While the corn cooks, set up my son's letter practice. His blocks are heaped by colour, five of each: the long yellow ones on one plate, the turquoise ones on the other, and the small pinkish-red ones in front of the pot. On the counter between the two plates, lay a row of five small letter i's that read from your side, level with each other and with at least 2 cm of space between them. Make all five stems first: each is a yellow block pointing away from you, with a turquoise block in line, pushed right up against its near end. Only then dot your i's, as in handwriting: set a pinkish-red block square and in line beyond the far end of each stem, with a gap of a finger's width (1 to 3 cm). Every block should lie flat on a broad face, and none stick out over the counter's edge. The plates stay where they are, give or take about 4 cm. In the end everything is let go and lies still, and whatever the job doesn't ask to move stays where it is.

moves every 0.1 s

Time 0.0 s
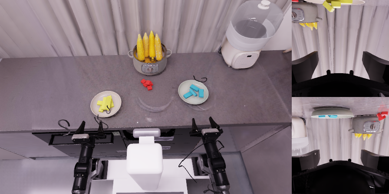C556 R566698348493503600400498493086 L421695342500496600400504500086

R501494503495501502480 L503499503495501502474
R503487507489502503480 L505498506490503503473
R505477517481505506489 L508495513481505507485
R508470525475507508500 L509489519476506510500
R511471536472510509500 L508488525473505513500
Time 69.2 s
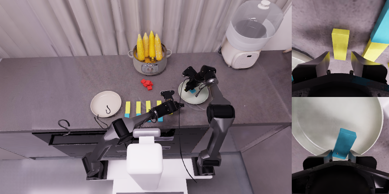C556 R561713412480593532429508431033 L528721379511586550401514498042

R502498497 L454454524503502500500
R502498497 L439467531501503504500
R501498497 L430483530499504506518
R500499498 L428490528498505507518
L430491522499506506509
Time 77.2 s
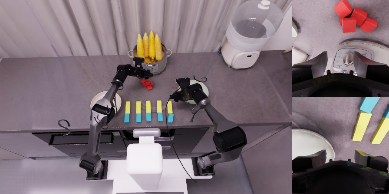C556 R544705386494590544401499487060 L494701428551572546416530546050

R509497521506496498500 L503476495503500496500
R502502515503498499500 L503476495503500496500
R501503513503499499500 L503477495503500496500
R501504513502499499500 L504477495503500496500
R501504513502499498500 L504476496503500496500
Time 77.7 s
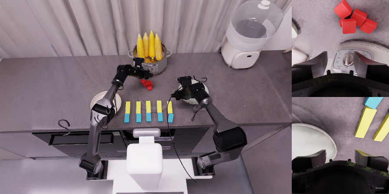C556 R545704387493589545401499485060 L494702428551573546416530545050

R501504513502499498500 L504475496504500496500
R501504513502499499500 L504474496504500496500
R501504513502499499500 L504474496504501496500
R501504513502499498500 L504475496504500496500
R502504513502499498500 L504475496504500496500
R502504513502499498500 L504474496504500496500
R502504513503499498500 L504474496504500496500
R501504513502499498500 L504474496504500496500
R501504513502499498500 L504474496504500496500
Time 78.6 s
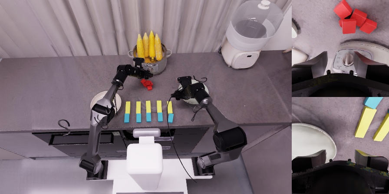C556 R545704387493589546401499485060 L494701428551573546416530546050

R502504512502499498500 L504475496504500496500
R502504512502499498500 L503478497503500496500
R502504512502499498500 L503486498502500497500
R502504512502499498500 L502492499
R502504512502499498500 L502493499
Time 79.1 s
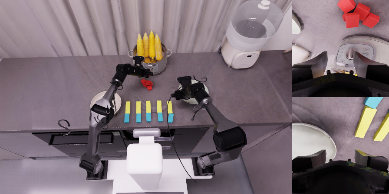C556 R545704388493589546401499485060 L495697427552570548417530546050

R502503511 L502493499
R502502508 L502493499
R501500505 L502493499
R501499503 L502493499
R501499503 L502493499
R501500503 L502493499
R501500503 L502493499
R501500502 L502493499
R501500502 L502493499
R501500502 L502493499
R501500502 L502493499
R501500502 L502493499
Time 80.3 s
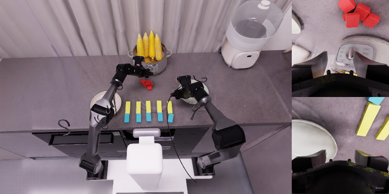C556 R545705390493588547401501485060 L495697427553570548417531547050

R493505494497503502490 L488494494499497501510
R485510485493506504490 L475495488498494504510
R473518469487513507495 L455498478496490509506
R466526454481517507500 L440501473495487513500
R466531442477521505500 L431505467495486515500
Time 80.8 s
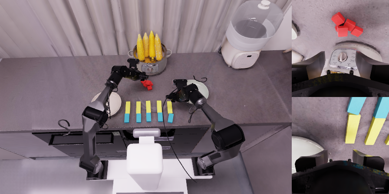C556 R536709381492592538400493497051 L483696417542577548411525537059

R470531437475523503500 L429509463495486515500
R480527443478521500500 L432514459496487515500
R488523451481518497500 L434518458496488515500
R496516466487512496500 L437522456496489515500
R502511478491507496500 L438526455495489515500
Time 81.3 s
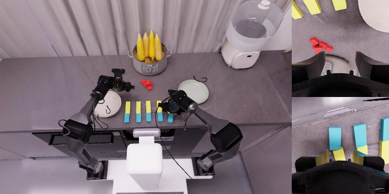C556 R527715365496598520403491522051 L458697397520585549403510522059

R506508486494503496500 L447526462495491513500
R507508488494501496500 L456525470496493511500
R507508488494501496500 L471520484497496509500
R507507488495501496500 L483518495497498507500
R507507488495501496500 L489516502497499506500
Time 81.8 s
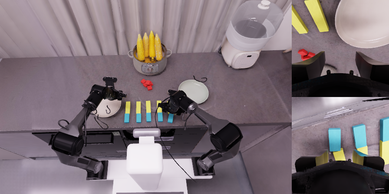C556 R527715364496598520403492523051 L447699386511587549401504515059

R507507488494501496500 L491516503496499505500
R507507489495500496500 L491516503496499505500
R507506489495500496500 L492516503496499505500
R506506489495500496500 L492516502496499505500
R506506489495500496500 L492516502496499505500
R507506489495500496500 L491516503496499505500
R507506489495500496500 L491517503496499505500
R507507489495500496500 L491516503496499505500
R507506489495500496500 L492516503496500505500
R507506489495500496500 L492516503496500505500
R507506489495500496500 L492516502496500505500
R507506489495500496500 L492516503496499505500
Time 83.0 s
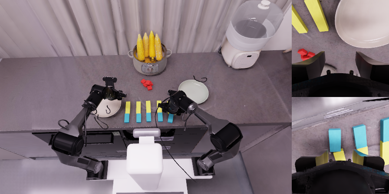C556 R527716364497598519403492523051 L447699387511586549401504514059

R507506489495500496500 L492516503496499505500
R506506491496500497500 L492516503496500505500
R504504494497500498500 L491516503496500505500
R502502496 L492516503496500505500
R501501498 L492517502496499505500
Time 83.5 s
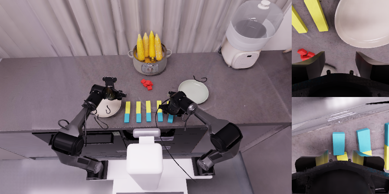C556 R528717362499599516403495523051 L447699387510586549401504514059

R501501498 L492516502496500505500
R501501498 L492516503496500505500
R501501498 L492516503496500506500
R501501498 L492516502496500505500
R501501498 L492516503496500505500
R501510497496501496500 L501514512497501503490
R502519497493501493500 L511510522497502501490
R503526498493501492500 L527506538498505498494
R503527499494501493500 L541506548498507495500
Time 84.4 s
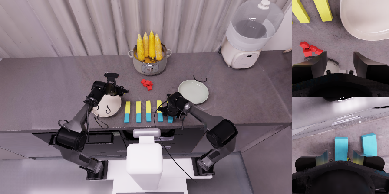C556 R529723361506599510403504523051 L452696395515584551402508516050

R502522500497501496500 L551509551498509494500
R501519500 L555511550498510493500
R500511501501501499460 L558513548498511492500
R500505501501501500460 L560513545499512491500
R501503500500500500465 L562514541500513490500
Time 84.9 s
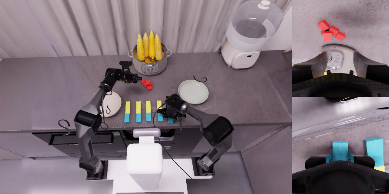C556 R529728361508599508403506523028 L476695416535579551407522529050

R502503499500500499473 L564515538501514489500
R499499501500498501473 L556514529502513490500
R497496503501496503473 L548513521502511491500
R497497504501487505490 L529510510501507495500
R496498504501479506490 L514505503500504498500
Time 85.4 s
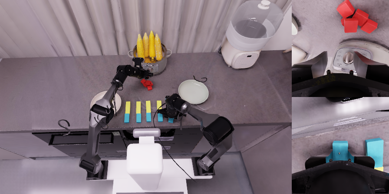C556 R529728361506599508401505515028 L495700427551572547415532542050

R496499508502481506490 L504502500
R497500511502487504490
R498500509501494503516
R498500506501498503516 L501503499
R497500504501500502513 L501503499
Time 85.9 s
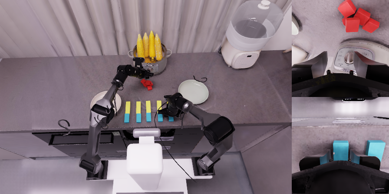C556 R529728364502600509400502500042 L495700427551572547416532543050

R496499503 L501502499
R497499503 L500502500
R497499503 L500502500
R497499502 L501502500
R497499502
